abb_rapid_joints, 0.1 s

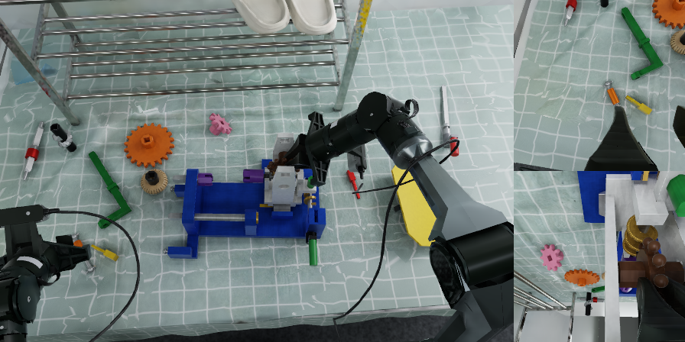R joints 15 104 -83 39 65 93, 362 -82 150, 5 60 -80, -100 7 -1, 12. L joints 12 42 -42 0 55 0, 205 332 204, 56 16 -81, 13 -99 -10, 45. Camera -8 -1 899, 43 -1 -90, -5 -100 -1
T_ROB_R: MoveAbsJ [14.9,104.0,-83.1,39.2,64.7,93.1], vmax, fine, tool0;
T_ROB_R: g_MoveTo 11.8;
T_ROB_L: MoveAbsJ [12.3,41.9,-41.8,-0.5,55.2,0.5], vmax, fine, tool0;
T_ROB_L: g_MoveTo 44.7;

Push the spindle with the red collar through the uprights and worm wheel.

T_ROB_R: MoveAbsJ [14.8,104.5,-83.0,39.5,64.7,92.9], vmax, fine, tool0;
T_ROB_R: g_MoveTo 0.0;
T_ROB_L: g_MoveTo 45.7;
